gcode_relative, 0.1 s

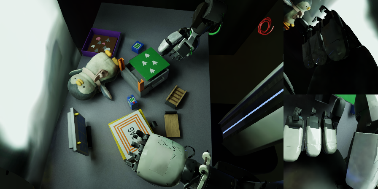R 388 -115 97, 97 -13 -22, 25 23 94, 22, tips 41 96 68, 45 49 72, 24 75 5, 38 73 -10, 51 70 -25. L 437 282 188, 8 -74 -67, 93 -19 31, 35, tips 34 -99 75, 37 -39 78, 22 -73 12, 37 -72 -1, 51 -71 -14. Camera 461 380 678, 1 -46 -89, -100 -2 0

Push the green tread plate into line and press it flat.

T1 G91 G1 X5.4 Y3.9 Z-0.4 A0.0 B0.0 C0.0 S28.2
T2 G91 G1 X0.0 Y0.0 Z0.0 A0.0 B0.0 C0.0 S40.4
